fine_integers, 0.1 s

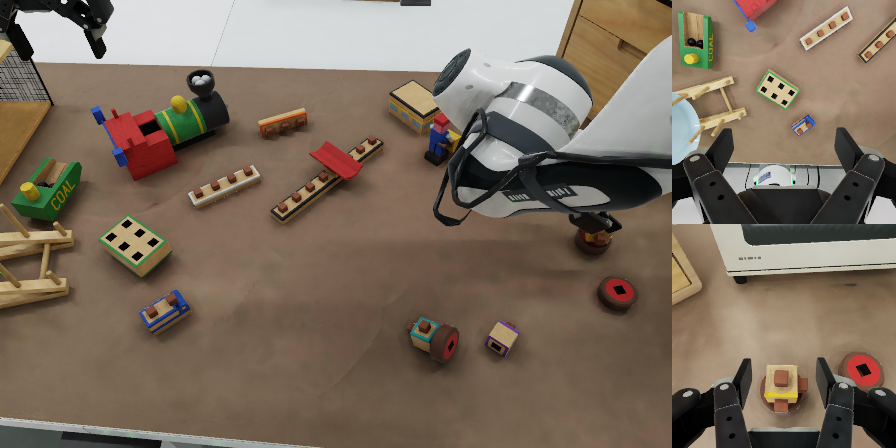R 517 -337 85, -4 -76 -65, -100 6 -1, 58. L 500 383 344, -3 -2 -100, 5 -100 2, 88. Camera -7 -2 703, 61 9 -79, 9 -100 -4
51688,-33663,8501,16496,-17660,7688,5750,49996,38264,34352,31204,717,-537,8760

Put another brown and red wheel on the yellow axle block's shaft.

47381,-34419,9840,17909,-16866,7823,7411,49997,38261,34356,31205,717,-536,8760
